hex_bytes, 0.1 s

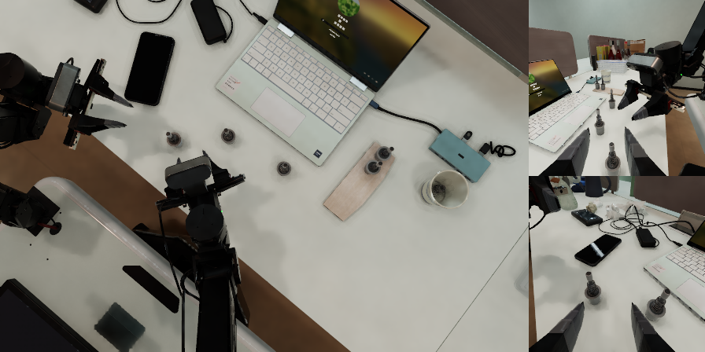R -139 783 129, -29 33 90, 95 0 31, 47. L -256 721 203, 96 0 -29, -29 1 -96, 34. Camera 889, 0 99 12, 100 0 0

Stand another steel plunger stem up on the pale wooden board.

80A7BD8188008008007678008008008008008009AE
